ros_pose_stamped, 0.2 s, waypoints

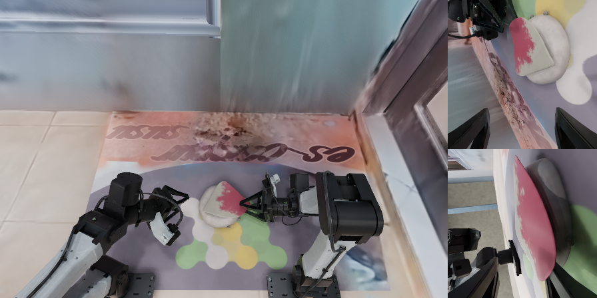R 229 -104 46, 11 96 -25, -6 -25 -97, 44. L 194 91 140, 41 -70 -58, -31 50 -81, 60. Camera -110 -25 861, 57 -1 -82, 0 -100 1
right_pose: {position: {x: 0.2286, y: -0.1041, z: 0.0460}, orientation: {x: -0.789, y: 0.061, z: -0.026, w: 0.610}}
right_gripper: {position: 0.0436}
left_pose: {position: {x: 0.1944, y: 0.0910, z: 0.1399}, orientation: {x: -0.239, y: 0.857, z: -0.440, w: 0.117}}
left_gripper: {position: 0.0596}

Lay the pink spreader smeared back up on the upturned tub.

right_pose: {position: {x: 0.2232, y: -0.1277, z: 0.0460}, orientation: {x: -0.791, y: 0.064, z: -0.019, w: 0.608}}
right_gripper: {position: 0.0440}
left_pose: {position: {x: 0.1944, y: 0.0910, z: 0.1396}, orientation: {x: -0.239, y: 0.857, z: -0.440, w: 0.117}}
left_gripper: {position: 0.0600}
